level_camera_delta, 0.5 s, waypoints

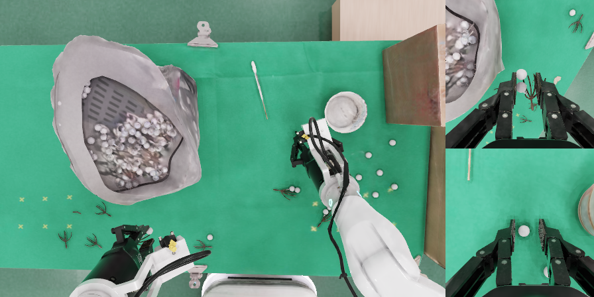R 149 870 -48, -12 91 40, 95 -1 32, 29. L -186 638 -232, -3 100 3, 31 4 -95, 23. Camera 889, -6 99 -10, 100 6 0

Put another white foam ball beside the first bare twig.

R496500499500500500475 L500500500500500500479
